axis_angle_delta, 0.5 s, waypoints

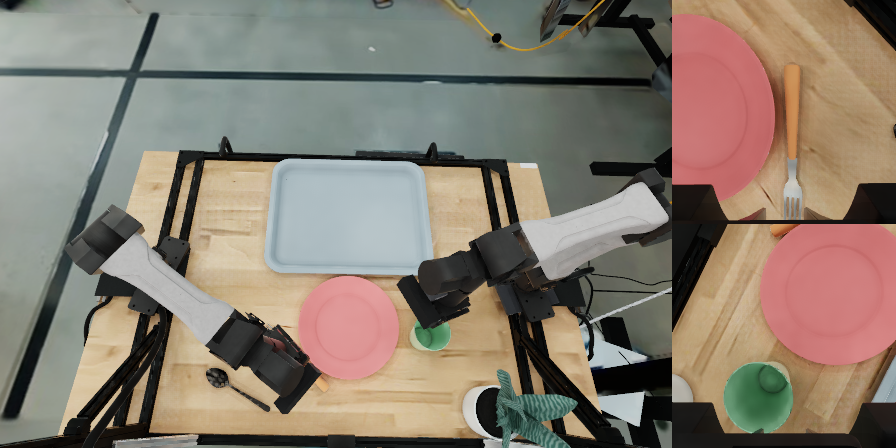R -97 -198 161, -25 29 -92, 89 45 -11, 36. L -172 141 89, -1 -32 -95, -74 65 -20, 32. Camera -265 35 927, 43 -2 -90, 1 -100 2

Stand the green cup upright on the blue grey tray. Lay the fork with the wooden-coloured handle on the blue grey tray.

right position: -0.6 1.7 -4.2; rotation: 0.85 0.11 0.51 1.5; gripper: 3.6
left position: -0.5 -1.3 -4.8; rotation: -0.98 -0.19 0.07 1.1; gripper: 3.2
